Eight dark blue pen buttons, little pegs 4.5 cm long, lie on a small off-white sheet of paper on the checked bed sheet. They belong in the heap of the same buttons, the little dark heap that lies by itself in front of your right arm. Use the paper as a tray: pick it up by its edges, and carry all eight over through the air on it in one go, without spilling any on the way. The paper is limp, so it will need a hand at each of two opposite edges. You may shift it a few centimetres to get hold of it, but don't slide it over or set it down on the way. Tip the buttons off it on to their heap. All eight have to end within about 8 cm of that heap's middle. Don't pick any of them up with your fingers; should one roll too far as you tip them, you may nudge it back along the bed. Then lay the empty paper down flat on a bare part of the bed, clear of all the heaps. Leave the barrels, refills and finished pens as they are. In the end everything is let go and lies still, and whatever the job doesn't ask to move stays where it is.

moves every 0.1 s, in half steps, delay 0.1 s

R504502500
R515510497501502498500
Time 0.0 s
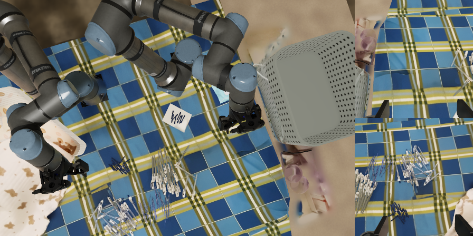C587 R407774208514588455404500471088 L556774253513588455405499470088

R535524495505504496500
R561540491507506492500
R587560491512510488500
R612578494514512485500
R636594501517516482500
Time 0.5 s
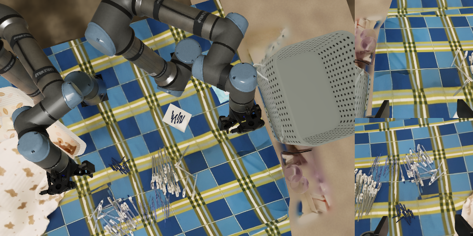C587 R413778207515589457404503473088 L556774253513588455405499470088

R656610510520518482500
R673626525523522481500
R685638541526524483500
R691650561528526484500
R692660580530528485500
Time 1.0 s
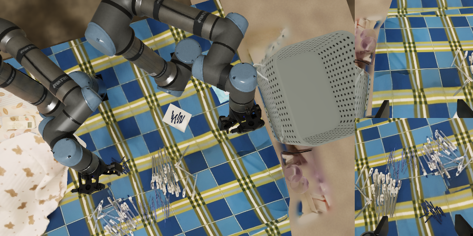C587 R437795209520591465403515483088 L556774253513588455405499470088

R645626569523522488500
R640630585524524491500
R636636600524526491500
R641650624527528493500
R637662645528532496500
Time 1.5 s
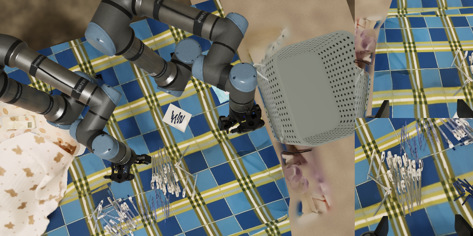C587 R461816221522594475403522499088 L556774253513588455405499470088

R602628618521524496500
R590628627522526499500
R576628635521526500500
R570636650521528500500
R559640660521530503500
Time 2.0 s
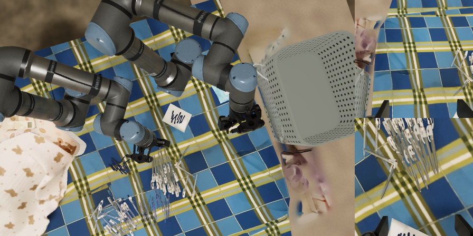C587 R478837240521596483404523516088 L556774253513588455405499470088

R545638661519532504500
R530630654518530506500
R516618644516528505500
R503604629513526505500
R496590614511522504500
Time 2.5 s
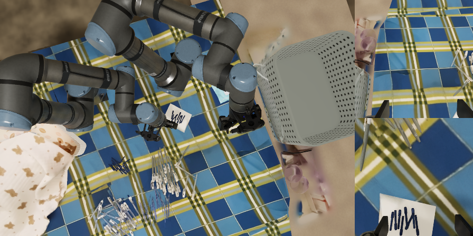C587 R485856264517598490407519532088 L556774253513588455405499470088

R491574594509520505500
R490558573507516504500
R490542552505512503500
R492526533503508502500
R496516519
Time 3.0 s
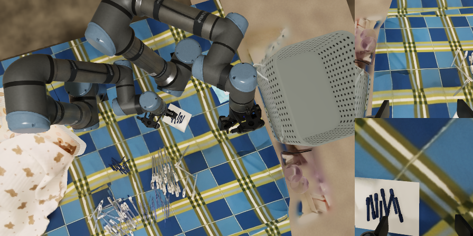C587 R484867277514599493411516542088 L556774253513588455405499470088

R498508511
R500504504
hold
hold
hold
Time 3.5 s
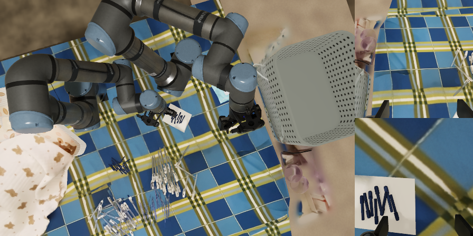C587 R483868279514599494411515544088 L556774253513588455405499470088

L500526493503506502500
L493600473513520505500
L470706452529542510500
L471694455527538509500
L428784453540558512500
L436724467532546509500
L382800484542564511500
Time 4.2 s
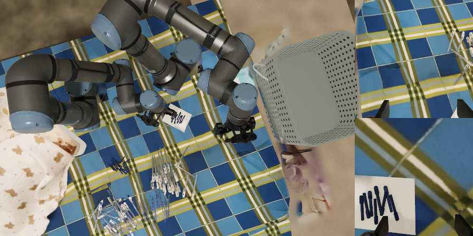C587 R483868279514599494411515544088 L553795248504593462401497484088

L401734495533550508500
L350794526543566509500
L378724530534552506500
L345756567541562505500
L380688559530548504500
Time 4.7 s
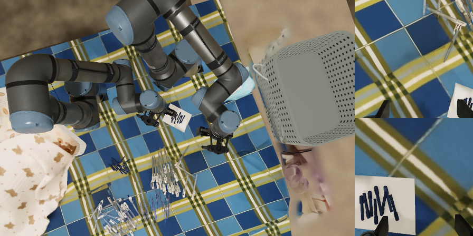C587 R483868279514599494411515544088 L537835247490598483401493513088

L367692584533552503500
L387656582528544503500
L417614567521534503500
L447572548513522501500
L470540527507512500500
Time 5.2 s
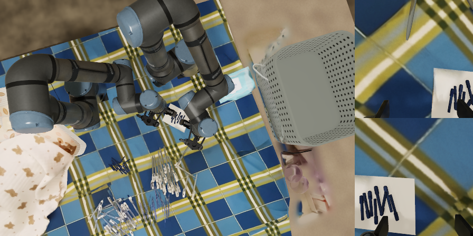C587 R483868279514599494411515544088 L518864257486599502408487536088

L485520514504506500500
L493510508
L498504503
hold
hold
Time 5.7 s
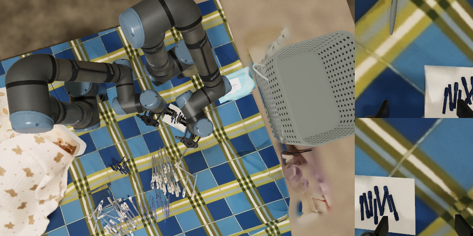C587 R483868279514599494411515544088 L515869260486599506410485541088

hold
hold
R500502500500500500460 L500500500500500500460
R501504498500500500460 L498502499498500499460
R501504498500500500460 L498502499498500499460
R504506498 L497504501
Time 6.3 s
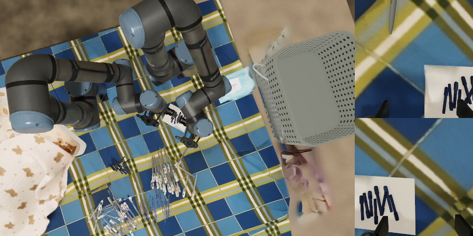C587 R483868279514599494411515544081 L515869261486599507410485541081

R502506497500500500460 L497504501500500500460
R502506497500500500465 L497504501500500500464
R504506498500500500476 L497504501500500500476
R502506497500500500476 L497504501500500500476
R504506498500500500487 L496506502500500500486
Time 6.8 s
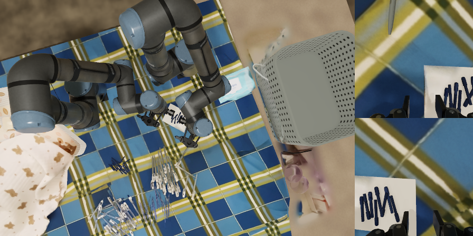C587 R484869278514599494411515544031 L514869261486599506410485541032

R504506498 L496506502
R504504498 L496504502
R504504498 L496504502
R504504498 L497504501
R504504498 L497504501
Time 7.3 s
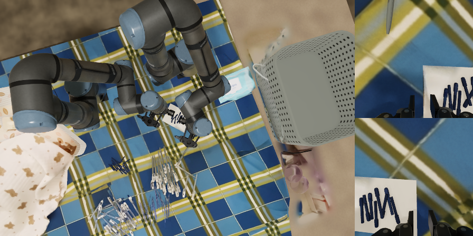C587 R484870278514599494411515544023 L514870261486599506410485541024

R504504498 L497506501
R505504496 L497506501
R506506497 L496506502
R506506497 L495506501
R505504499 L497504501
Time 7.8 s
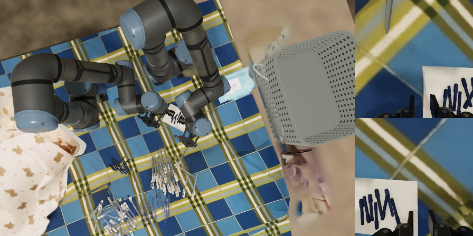C587 R484871278514599494411515544023 L513871261486599506410485541024

R505504499 L497504501
R505504496500502500500 L497504501
R504504498 L497504501
R505504496 L497504501
R506504497 L496504502
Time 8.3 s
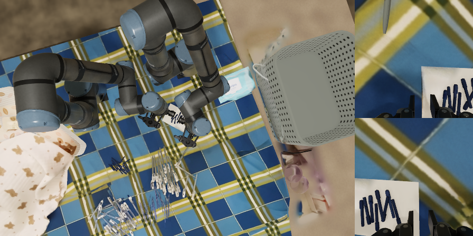C587 R485871277513599494411515544023 L513872261486599506410485541024

R505504499 L497504501
R505504499 L497504501
R505504499 L497504501
R504504498 L497504501
R505504496 L497504501
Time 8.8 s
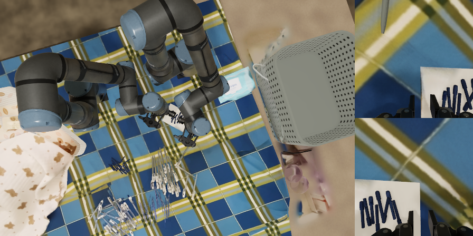C587 R485872277513599493412515544023 L513872262486599506410485541024

R505504496 L497504501
R505506499 L497504501
R505506499 L497506501
R505506499 L497506501
R505506499 L497506501
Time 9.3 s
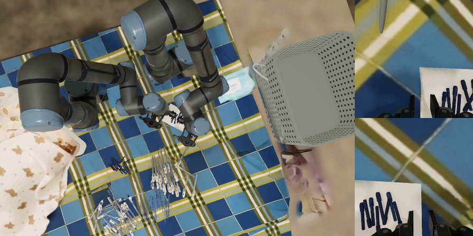C587 R486873277513599493412515544023 L512873262486599506410485541024

R505504499 L497504501
R503502499
hold
hold
hold
R502500501500500500477 L500500500500500500477
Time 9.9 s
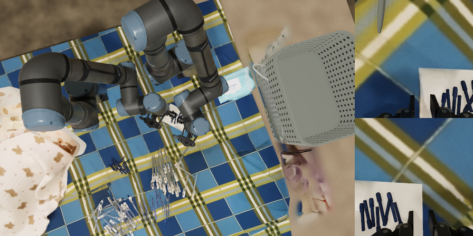C587 R486873276513599493412515544023 L512874262486599506410485541024

R503500502500500500477 L501500503500500500477
R502500501500500500477 L501500503500500500477
hold
R502500501500500500490 L502498501500500500490
R499502502499500502492 L503498499500500500492
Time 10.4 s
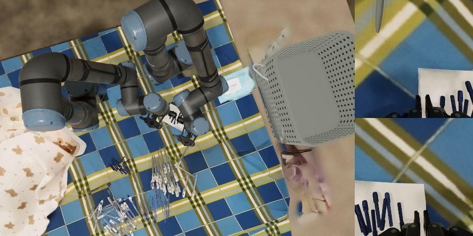C587 R487873276514599493412515544009 L511874262486599507410485541008

R499502502499500502492 L503498499500500500492
R499502502499500502492 L503500499500500500492
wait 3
R498494499 L501492498
R498488499 L501486498
R500476500501500498492 L498474499
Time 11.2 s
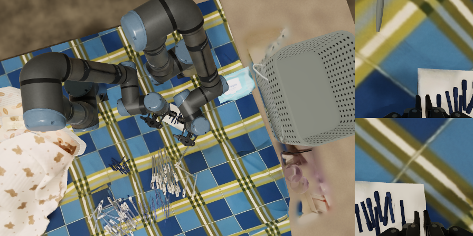C587 R487873276513599493412515544009 L512874262486599507410485541008

R503464499 L498462499501500503492
R506452497497500494492 L495452501501500505492
R510444494494500490492 L492442502504500509492
R514432492491500483492 L486432504507500516492
R517424491490500478492 L483424506508500521492
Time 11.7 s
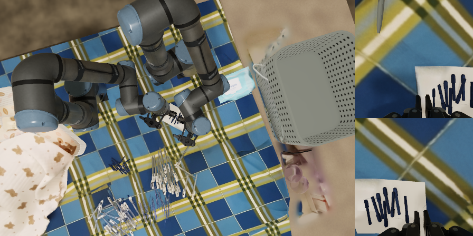C587 R487868276515599492412517544009 L511868263484598507410482541008

R516418493490500478492 L484418507508500521492
R513416494491500481492 L484414507509500519492
R507422495494500487492 L488420505506500513492
R505430496495500493492 L492428502504500509492
R505448499 L495448501
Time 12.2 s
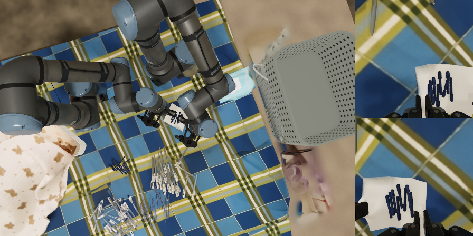C587 R489856275525596488414528543009 L509856264475596512413472540008

R503466499 L497466501
R503480499 L500480500
R500490500 L500488500
R500494500 L501494498
hold
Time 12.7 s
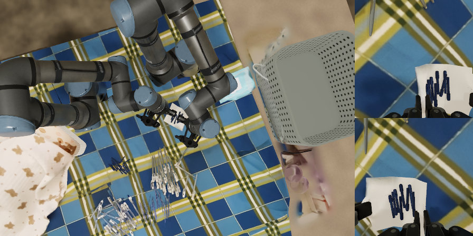C587 R490851275526596487414529543009 L508851264473596512413470540008

hold
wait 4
R496502495 L495502497
R491502492 L491500495500498500492
R483502485500496500492 L482500487500496500492
R474502478 L475500483
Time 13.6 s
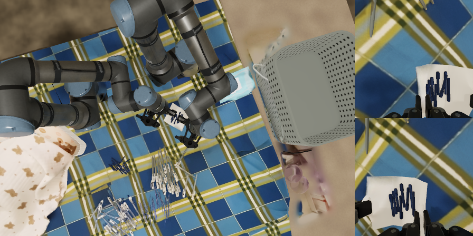C587 R490851275526596487414529543009 L508851263473596512413470539008

R468502472500494500492 L471500478500494500492
R464502470500492500492 L468500476500492500492
R464502467500492500492 L467500474500492500492
R462500466500492500492 L465500473500492500492
R462500466500492500492 L465498473500492500492
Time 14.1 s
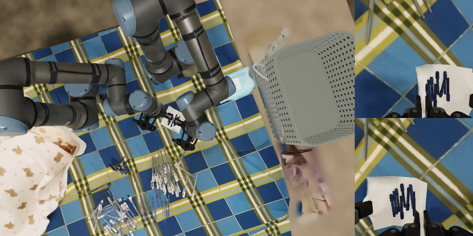C587 R485851271527596487413530540009 L504851260473595511412470536008

R461500468500492500492 L465498473500492500492
R461502468500492500492 L464498474500492500492
R461502468500492500492 L464498474500492500492
R461502468500492500492 L464500474500492500492
R461502468500492500492 L465500473500492500492
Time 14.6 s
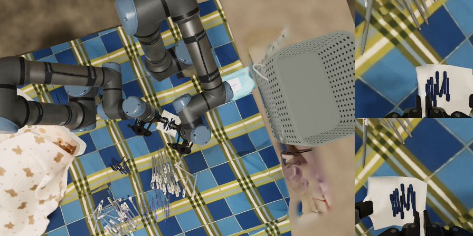C587 R480851266527595489412530536009 L499851256472595510410470533008

R461502468500492500492 L465500473500492500492
R462502466500492500492 L465500473500492500492
R462502466502492501492 L465500473500492500492
R462502466502492501492 L465498473500492500492
R461500468502492501492 L465498473500492500492
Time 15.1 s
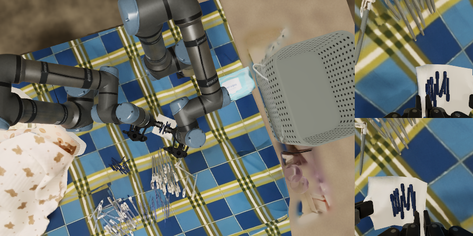C587 R474851261528595490410530533009 L494851252472595509409470529008

R461500468500492500492 L463498472500492500492
R459502467500492500492 L462498473500492500492
R461502468500492500492 L464500474500492500492
R461502468500492500492 L464500474500494500492
R461502468500492500492 L464500474500494500492
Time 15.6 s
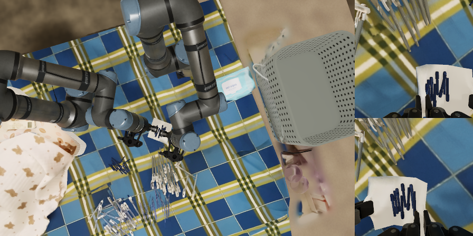C587 R469851257528595491409530529009 L489851249471595508408470525008

R461502468500492500492 L465500473500494500492
R461502468500492500492 L465500473498492499492
R461502468500492500492 L465498473498492499492
R461502468500492500492 L465498473498492499492
R461500468500492500492 L465498473500492500492
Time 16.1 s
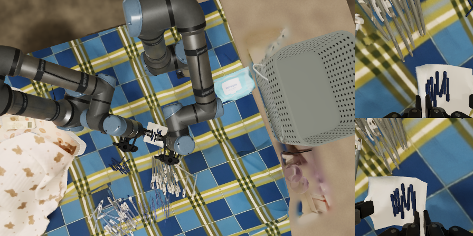C587 R463851251529595493408530525009 L483851244471596507407471522008

R461500468500492500492 L462498473500492500492
R461500468500492500492 L462500473500492500492
R461502468502492501492 L464500474500492500492
R461502468502492501492 L464500474500492500492
R461500468502492501492 L465500473500492500492
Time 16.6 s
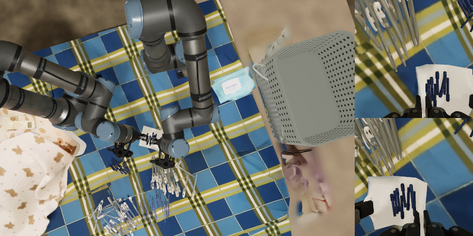C587 R458851246529595494407530521009 L478851240471596505406471518008

R462500466500492500492 L465498473500492500492
R464500467500494500492 L465498473500492500492
R464500467500494500492 L465498473500492500492
R464500467500492500492 L464500474500492500492
R463500469500492500492 L462500473500492500492
